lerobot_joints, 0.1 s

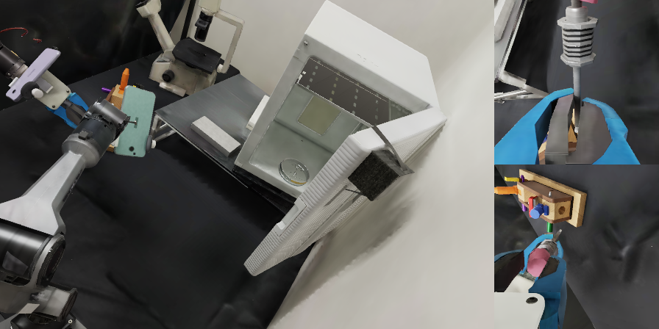R joints 25 72 -68 21 51 -159, 323 -20 231, 47 49 -73, -56 -47 -68, 33. L joints 0 85 -62 -59 57 -96, 377 47 147, 40 -73 -55, -83 -4 -55, 5. Camera -174 -509 867, 74 13 -66, 47 -80 37
{"right_j1.pos": 25.2, "right_j2.pos": 72.0, "right_j3.pos": -68.5, "right_j4.pos": 20.5, "right_j5.pos": 51.5, "right_j6.pos": -159.5, "right_grip.pos": 22, "left_j1.pos": 0.4, "left_j2.pos": 84.8, "left_j3.pos": -61.6, "left_j4.pos": -59.0, "left_j5.pos": 56.8, "left_j6.pos": -95.7, "left_grip.pos": 4}

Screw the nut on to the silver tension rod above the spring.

{"right_j1.pos": 25.2, "right_j2.pos": 71.9, "right_j3.pos": -67.9, "right_j4.pos": 20.8, "right_j5.pos": 51.0, "right_j6.pos": -159.8, "right_grip.pos": 21, "left_j1.pos": 0.1, "left_j2.pos": 84.9, "left_j3.pos": -61.7, "left_j4.pos": -58.9, "left_j5.pos": 57.3, "left_j6.pos": -95.8, "left_grip.pos": 0}
